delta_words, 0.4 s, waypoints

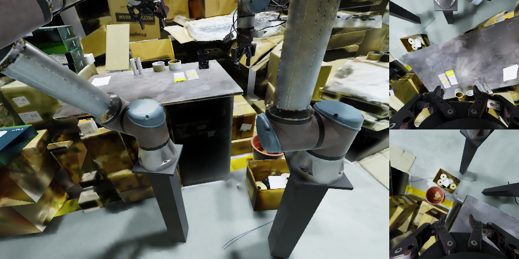R 218 283 906, 1 100 0, -83 1 -56, 68. L -184 79 885, 8 89 46, -98 0 17, 88. Camera 1159, -5 58 81, 100 8 0

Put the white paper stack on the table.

R right 145 down 60 near 82 tipaway 1 ccw 18 close 1
